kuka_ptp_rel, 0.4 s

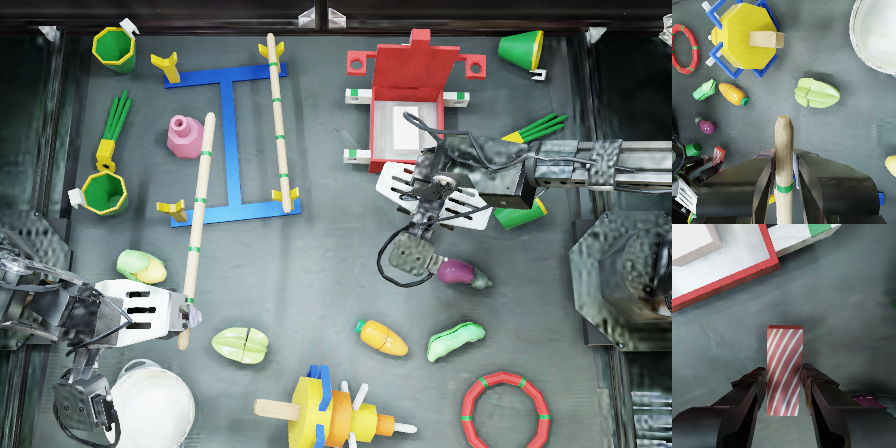R joints -17 5 31 1 54 -84, 96 -157 48, 0 -2 -100, -38 -92 1, 26. L joints -20 -23 34 10 52 69, -76 147 206, -3 -48 -88, 5 88 -48, 9. Camera -151 -21 908, 26 0 -97, 0 -100 0

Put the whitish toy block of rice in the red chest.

R: PTP_REL {A1 0.05, A2 0.08, A3 0.32, A4 0.00, A5 -0.36, A6 0.05}
R: GRIP(0.0)
L: GRIP(0.0)
